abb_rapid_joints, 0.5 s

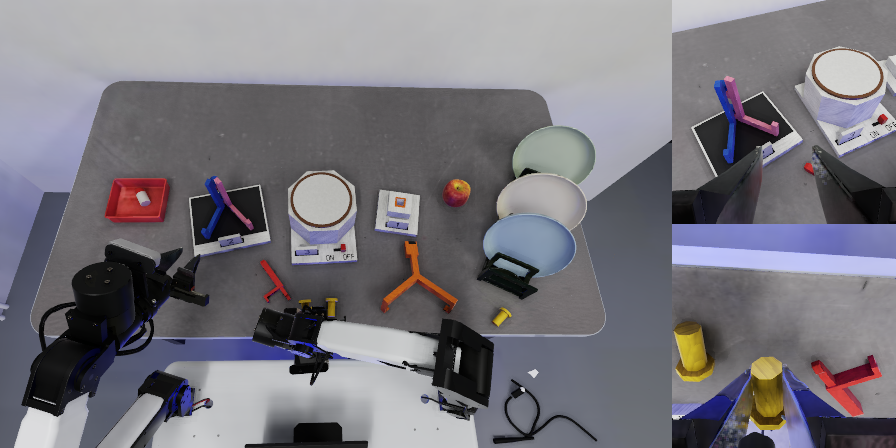R joints 75 106 73 -50 24 -111, 174 28 56, 41 1 -91, -4 100 -1, 17. L joints -17 43 66 -56 3 2, 222 221 308, 77 -28 -57, -35 -94 0, 31. Camera -1 -6 942, 41 -4 -91, -2 -100 3
T_ROB_R: MoveAbsJ [74.7,105.8,73.1,-49.6,24.3,-110.8], vmax, fine, tool0;
T_ROB_R: g_MoveTo 16.9;
T_ROB_L: MoveAbsJ [-16.8,42.8,66.0,-56.1,2.7,2.1], vmax, fine, tool0;
T_ROB_L: g_MoveTo 30.7;

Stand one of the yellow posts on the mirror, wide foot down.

T_ROB_R: MoveAbsJ [69.4,101.6,73.4,-46.9,19.6,-106.6], vmax, fine, tool0;
T_ROB_R: g_MoveTo 0.0;
T_ROB_L: g_MoveTo 31.1;
